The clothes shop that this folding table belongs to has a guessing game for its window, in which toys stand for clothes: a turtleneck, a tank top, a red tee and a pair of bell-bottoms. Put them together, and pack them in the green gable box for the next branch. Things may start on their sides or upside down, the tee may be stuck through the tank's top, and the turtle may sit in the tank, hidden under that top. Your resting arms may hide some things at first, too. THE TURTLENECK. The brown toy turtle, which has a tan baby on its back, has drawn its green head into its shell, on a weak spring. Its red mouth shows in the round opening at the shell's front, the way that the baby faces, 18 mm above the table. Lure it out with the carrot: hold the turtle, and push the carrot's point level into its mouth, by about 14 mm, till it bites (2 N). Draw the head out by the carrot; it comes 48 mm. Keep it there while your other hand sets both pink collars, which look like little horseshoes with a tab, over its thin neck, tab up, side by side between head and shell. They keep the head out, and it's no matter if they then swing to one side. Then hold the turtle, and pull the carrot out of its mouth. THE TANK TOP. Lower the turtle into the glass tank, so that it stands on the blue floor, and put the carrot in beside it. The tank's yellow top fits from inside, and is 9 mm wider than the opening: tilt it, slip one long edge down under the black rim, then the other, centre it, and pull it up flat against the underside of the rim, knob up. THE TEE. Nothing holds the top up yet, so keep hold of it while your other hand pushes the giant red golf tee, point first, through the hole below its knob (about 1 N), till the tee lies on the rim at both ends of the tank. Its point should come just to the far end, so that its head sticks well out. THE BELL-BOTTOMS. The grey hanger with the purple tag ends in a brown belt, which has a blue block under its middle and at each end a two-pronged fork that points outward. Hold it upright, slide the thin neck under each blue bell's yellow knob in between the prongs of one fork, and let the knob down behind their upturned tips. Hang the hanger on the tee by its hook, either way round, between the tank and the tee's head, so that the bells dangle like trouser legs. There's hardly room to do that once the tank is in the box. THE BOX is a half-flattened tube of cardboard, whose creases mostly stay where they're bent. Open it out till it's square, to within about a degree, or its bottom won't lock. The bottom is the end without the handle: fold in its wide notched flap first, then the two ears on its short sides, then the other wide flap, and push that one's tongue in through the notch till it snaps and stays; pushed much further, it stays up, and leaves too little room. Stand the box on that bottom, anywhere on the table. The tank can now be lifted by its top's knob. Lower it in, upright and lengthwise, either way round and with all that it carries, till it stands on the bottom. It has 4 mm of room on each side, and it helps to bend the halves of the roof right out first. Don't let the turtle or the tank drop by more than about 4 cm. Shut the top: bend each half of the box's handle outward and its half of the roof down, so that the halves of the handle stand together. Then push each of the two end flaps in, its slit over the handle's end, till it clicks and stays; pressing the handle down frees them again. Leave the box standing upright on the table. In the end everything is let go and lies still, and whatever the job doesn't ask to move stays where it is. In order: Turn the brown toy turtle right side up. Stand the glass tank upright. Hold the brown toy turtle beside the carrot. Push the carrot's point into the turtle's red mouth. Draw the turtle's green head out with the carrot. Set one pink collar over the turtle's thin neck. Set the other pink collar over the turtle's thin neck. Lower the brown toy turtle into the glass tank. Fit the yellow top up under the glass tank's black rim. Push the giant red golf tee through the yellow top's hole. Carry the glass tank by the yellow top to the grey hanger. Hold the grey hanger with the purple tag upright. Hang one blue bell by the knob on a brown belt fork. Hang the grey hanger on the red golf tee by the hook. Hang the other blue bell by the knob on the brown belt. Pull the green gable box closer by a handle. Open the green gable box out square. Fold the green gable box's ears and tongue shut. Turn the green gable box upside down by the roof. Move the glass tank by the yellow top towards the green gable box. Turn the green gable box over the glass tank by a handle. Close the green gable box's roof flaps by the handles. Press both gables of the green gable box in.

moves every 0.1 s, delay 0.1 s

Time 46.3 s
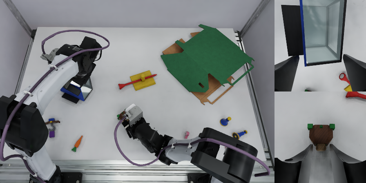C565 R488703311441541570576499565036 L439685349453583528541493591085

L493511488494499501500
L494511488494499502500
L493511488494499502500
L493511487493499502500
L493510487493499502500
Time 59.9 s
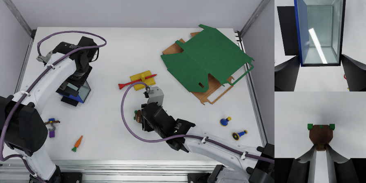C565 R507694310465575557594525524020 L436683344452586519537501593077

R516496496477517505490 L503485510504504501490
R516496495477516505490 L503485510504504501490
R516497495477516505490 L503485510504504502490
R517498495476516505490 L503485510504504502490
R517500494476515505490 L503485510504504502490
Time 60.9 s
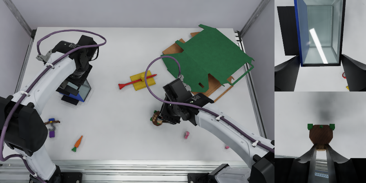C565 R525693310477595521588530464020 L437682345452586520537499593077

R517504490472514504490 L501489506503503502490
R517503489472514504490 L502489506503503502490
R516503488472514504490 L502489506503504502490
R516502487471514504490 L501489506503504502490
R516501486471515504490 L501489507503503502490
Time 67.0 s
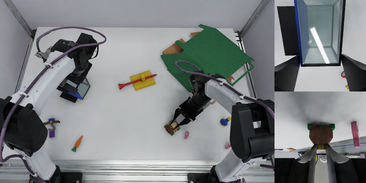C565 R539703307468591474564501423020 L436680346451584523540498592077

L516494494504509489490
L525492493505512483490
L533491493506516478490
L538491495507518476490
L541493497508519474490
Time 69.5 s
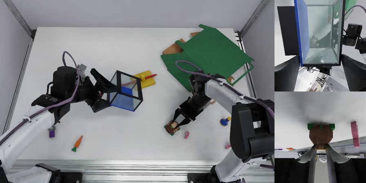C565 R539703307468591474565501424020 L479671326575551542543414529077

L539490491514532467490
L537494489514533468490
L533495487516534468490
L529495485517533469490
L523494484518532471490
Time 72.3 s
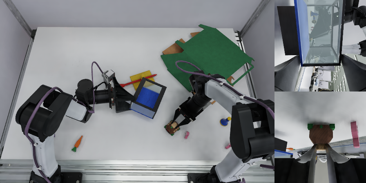C565 R539703307468591474565501424020 L495688326598510514509401506077

L500493489506512495490
L500494488505510496490
L499495489504508497490
L499495490503507497490
L498496492503506498490
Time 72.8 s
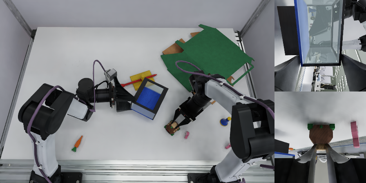C565 R539703307468591474565501424020 L495688326599507510507400502077

L498496492502505498490
L499497493502505498490
L499497493502505498490
L499497493502505498490
L498497493502505498490
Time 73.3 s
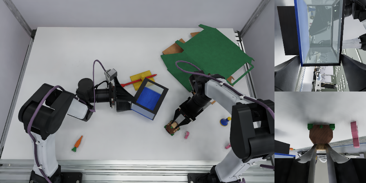C565 R539703307468591474565501424020 L495688325599507509507400502077

L499497493502505498490
L499497493502505498490
L499497494501504499490
L499497494501504499490
L499497494501504499490
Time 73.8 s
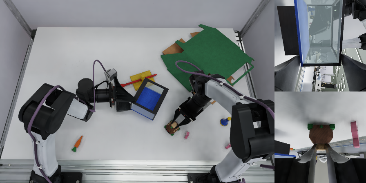C565 R539703307468591474565501424020 L495687325599506509506400501077

L499497494501504499490
L499502494501504499490
L499507494502504499490
L499511494502504500490
L499512494502504500490
L499508494503504499490
L499507494504504499490
L499507495504504499490
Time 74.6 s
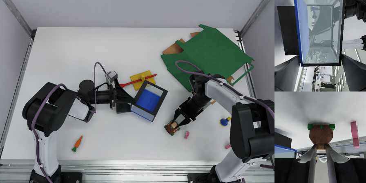C565 R539703307468591474565501424020 L495692325599508509508400504077

L499504495505504499490
L500504495505504498490
L499505495505504498490
L499505495504504498490
L499503494503503499490
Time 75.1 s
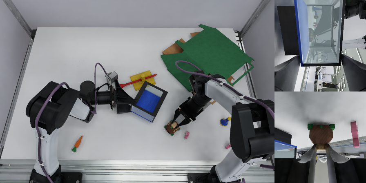C565 R539703307468591474565501424020 L495694325599507508507400501077

L499502494501503499490
L499502494501503500490
L499502494501503500490
L499502494501503500490
L499502494
L499502494
L499502494
L499502494
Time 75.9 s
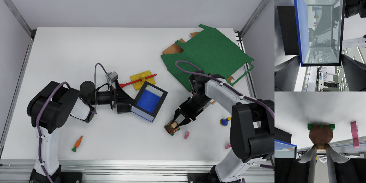C565 R539703307468591474565501424020 L495694325599507508507400499077

L499502495
L499502495
L499502495
L499502495
L499502495
L499502495
L499502496
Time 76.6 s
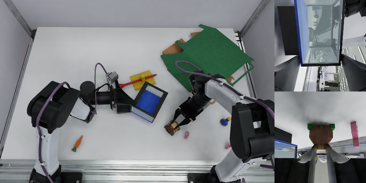C565 R539703307468591474565501424020 L495694324600507507507400498077

L499501497
L499501497
L499501498
hold
hold
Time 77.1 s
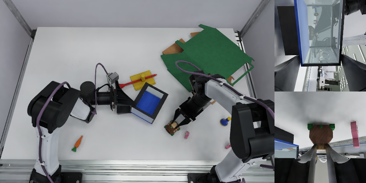C565 R539703307468591474565501424020 L495694324600506505506400498077

hold
hold
L499501500499499500514
L500501500499499500513
L500501500499499500512
hold
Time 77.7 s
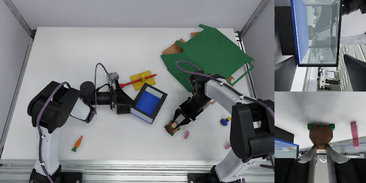C565 R539703307468591474565501424020 L495694323600506505506400497089

L500502501
L500503500
L500503500
L500503501
L500503500
L500503500497499501500
L500503500497499501500
L500503500497499501500
L500503500497499501500
L500503500497499501500
L500503500
L499503500
L499503501
L499503500
L500503500
L500503500
L497505500
L495507500
L488507500
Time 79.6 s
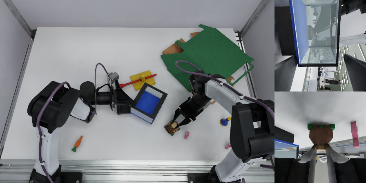C565 R539703307468591474565501424020 L495695323600506505506400498089

L480506500
L475503499
L470502500
L470497499
L471493497
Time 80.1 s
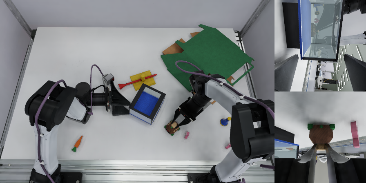C565 R539703307468591474565501424020 L488696323600507506507400503089

L475477496504501499500
L479462497503501500500
L478454494506500503500
L476453491507500507500
L471474484507497513460
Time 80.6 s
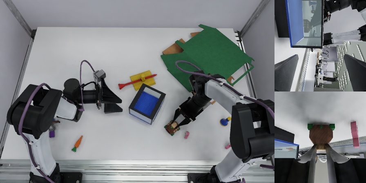C565 R539703307468591474565501424020 L481683323600507507507400494089

L467496478506495519460
L466516473504494523460
L464525471504492526485
L462524469507492528490
L461520468509492528500
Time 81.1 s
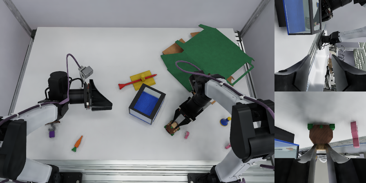C565 R539703307468591474565501424020 L470678318595525517528406482036

L462520468509493528500
L463522468507493527500
L462523467507493527500
L462521468507493527500
L463521469507494527500
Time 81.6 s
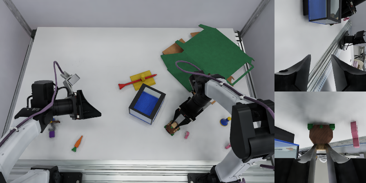C565 R539703307468591474565501424020 L459679309582547532556423470036

L464521470506495528500
L466525471504497529500
L467527471503498529500
L469530472501500530500
L471531472500501530500
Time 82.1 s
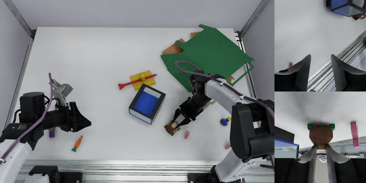C565 R539703307468591474565501424020 L449682302563565544578448465036

L472530473499502531500
L471530474499502531500
L470529475499502532500
L469528477499501532500
L474523482499500525500
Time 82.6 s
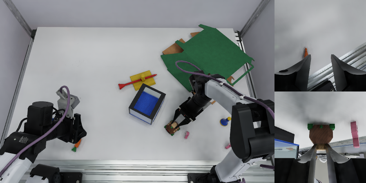C565 R539703307468591474565501424020 L444689294542580543588477458036

L474522485499499522500
L475520487499498520500
L478519487499499518500
L483518489498499514500
L484517492498498510500
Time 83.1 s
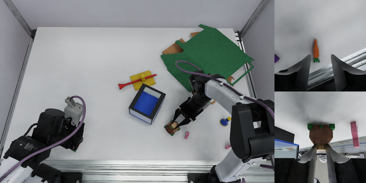C565 R539703307468591474565501424020 L440694291527586544589495455036

L486516494498497507500
L490515495498497505500
L492514497499498504500
L494512499500498503500
L495509499
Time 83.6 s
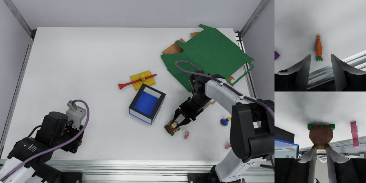C565 R539703307468591474565501424020 L438699289522588542590498457036

L495506499
L496504499
L496504499
L495504499
L495504499
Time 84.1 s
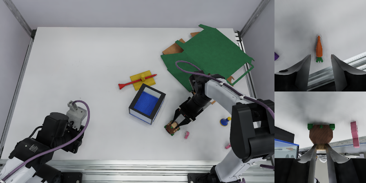C565 R539703307468591474565501424020 L438699290522588543590498456036

L495504498
L495504498
L495504498
L495504498
L495504498
L495504498
L496503498
L498502499
hold
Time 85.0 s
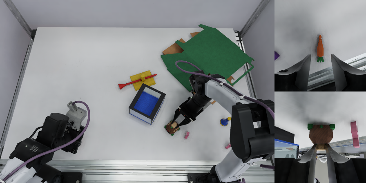C565 R539703307468591474565501424020 L437700289521588543590499457036

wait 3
L499508499
L499514499
L499514499
L500512502
L502509505
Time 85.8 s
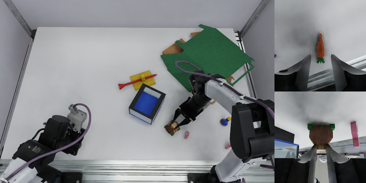C565 R539703307468591474565501424020 L436705288520589541591500458036

L502510505
L501508504
L501506503
L501506504
L501507503
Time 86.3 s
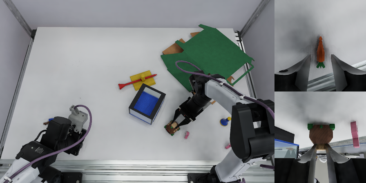C565 R539703307468591474565501424020 L437708288520588543591500458036

L501508503
L501505503
L501502503
L501500503
hold
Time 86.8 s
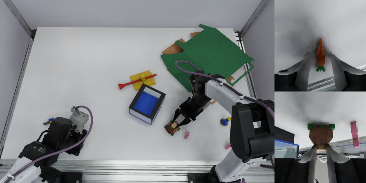C565 R539703307468591474565501424020 L437710289520588542591500458036

hold
hold
hold
L500500501500499500464
L499500500500499500464
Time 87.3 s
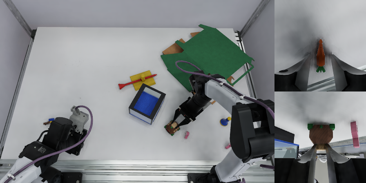C565 R539703307468591474565501424020 L437710289520588543591500458019

L499500500500499500477
L500500500500500500485
L500500500500500500485
L500500500500500500485
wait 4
L500490500
L500479500
L512470499500502500490
L526462501500504500490
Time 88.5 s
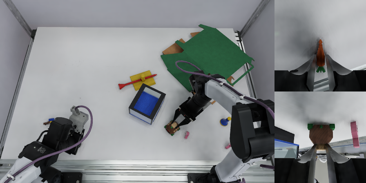C565 R539703307468591474565501424020 L437708289520588542591500458015

L539470501500506500490
L543482499499504500490
L541494499498502501490
L530493504
L536487511504499497490
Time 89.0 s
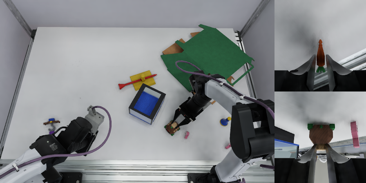C565 R539703307468591474565501424020 L451705286522591535584501446015

L543484514506500495490
L552486512505502496490
L542488510504502496490
L542488511504501495490
L544487511504502495490
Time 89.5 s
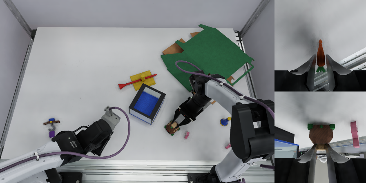C565 R539703307468591474565501424020 L464704287524590536582501443015

L552488510504504496490
L544488508504504496490
L544488509504503496490
L544488509503503496490
L553488508503505496490
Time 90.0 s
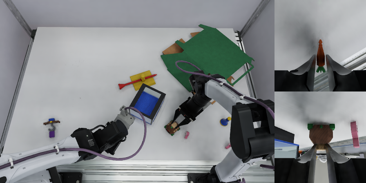C565 R539703307468591474565501424020 L480704288527590535577501437015

L543490507503504496490
L542490506503504496490
L543490506502504497490
L552489506502505497490
L543490505502504497490
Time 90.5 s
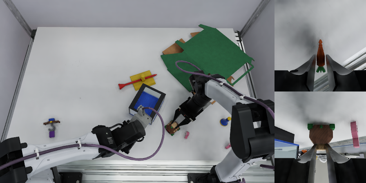C565 R539703307468591474565501424020 L494704289530589533573501432015

L541491504502505497490
L542491504502505498490
L550491504502507498490
L540492502501506499490
L532495501501506499490
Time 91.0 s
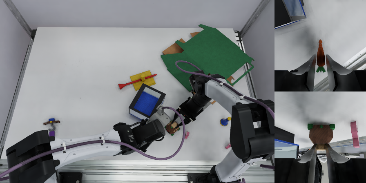C565 R539703307468591474565501424020 L510703290534588532569500428015

L527497501501506500490
L529499501500506500490
L524499499500506500490
L516502499500505500490
L509503499500504500490
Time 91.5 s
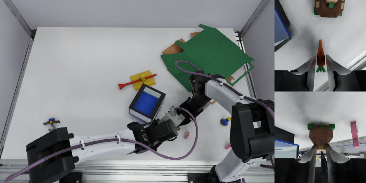C565 R539703307468591474565501424020 L517706291535588531567500426015

L508504499500503500490
L509505500500503499490
L509503500501503498490
L508503499501503498490
L507505499500503499490
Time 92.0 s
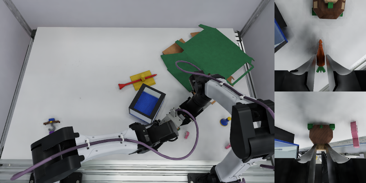C565 R539703307468591474565501424020 L518708291535588532567500425015

L504509498
L501510498
L501507498
L501503498
L502501498
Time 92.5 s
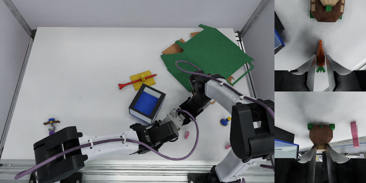C565 R539703307468591474565501424020 L519710291535588532566500425015

L501501498
L501502498
L501502498
L501502498
L501502498
L500502498
L501502498
L501501498
hold
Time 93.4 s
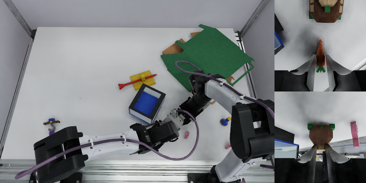C565 R539703307468591474565501424020 L519710291536588531566500425015

hold
L501501498500502500531
L501501498500502500531
L501501499500501500528
hold
L499501498
L500501498
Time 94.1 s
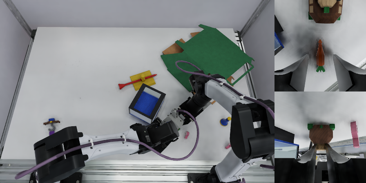C565 R539703307468591474565501424020 L520710291536588531565500424045

L499501498
L500501498
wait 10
L499492500502501498500
L499484500504500495500
L499479501509500490490
L502470503513500483490
L505469505517499479493
L511468510519498475500
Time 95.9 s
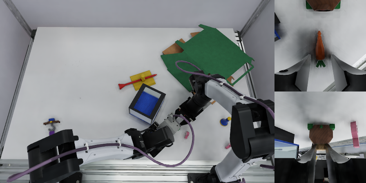C565 R539703307468591474565501424020 L515710288541584535563501422036

L516470513521498472500
L516471514521497471500
L517469514521497471500
L519465514521497470500
L519465514518497473500
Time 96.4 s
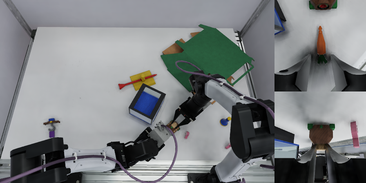C565 R539703307468591474565501424020 L515710288558565549562503422036

L517465513516497476500
L517466513512496480500
L514471511508496485500
L511477509505497490500
L507483508503497493500
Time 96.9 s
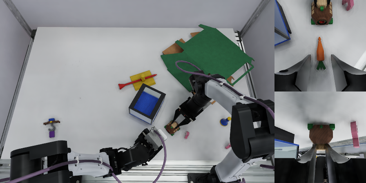C565 R539703307468591474565501424020 L518705289568549555563501422036

L505486506503497495500
L504487506503497495500
L504487506503497495500
L504488506502497495500
L503488506502498496500
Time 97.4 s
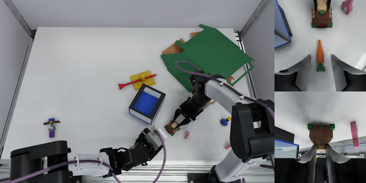C565 R539703307468591474565501424020 L518704290568547556563501422036

L503489505502498496500
L503489505502498496500
L503489505502498496500
L503489505502498496500
L503489505502498496500
L503489505502497496500
L503489505501497496500
L503490505501498496500
L503490504501498496500
L503490504501498496500
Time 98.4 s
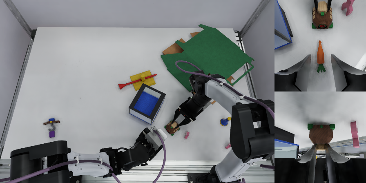C565 R539703307468591474565501424020 L518704290568547556563502423036

L503491504501498496500
L503491504501498496500
L503491504501498496500
L502491504501498497500
L502492504501498497500
L502492504501498497500
L502492504501498497500
L502492504501498497500
L502492504501498497500
L502493503501498497500
